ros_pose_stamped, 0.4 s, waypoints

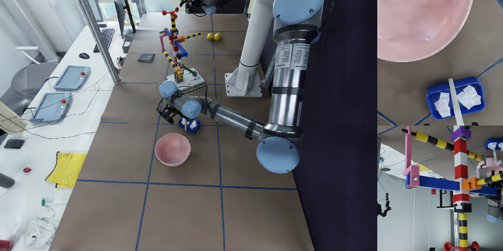R 446 -220 479, 47 86 -22, -88 48 1, 44. L 419 459 170, -19 -24 -95, 76 -65 1, 51. Camera 360 1117 1016, 3 -58 -82, -100 -4 -2
right_pose: {position: {x: 0.4459, y: -0.2201, z: 0.4789}, orientation: {x: -0.396, y: 0.673, z: 0.321, w: 0.536}}
right_gripper: {position: 0.0441}
left_pose: {position: {x: 0.4188, y: 0.4593, z: 0.1697}, orientation: {x: 0.898, y: 0.411, z: -0.140, w: 0.071}}
left_gripper: {position: 0.0506}

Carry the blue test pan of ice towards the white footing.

right_pose: {position: {x: 0.4458, y: -0.2203, z: 0.4791}, orientation: {x: -0.395, y: 0.673, z: 0.321, w: 0.537}}
right_gripper: {position: 0.0445}
left_pose: {position: {x: 0.4314, y: 0.4598, z: 0.1710}, orientation: {x: 0.840, y: 0.501, z: -0.179, w: 0.108}}
left_gripper: {position: 0.0509}
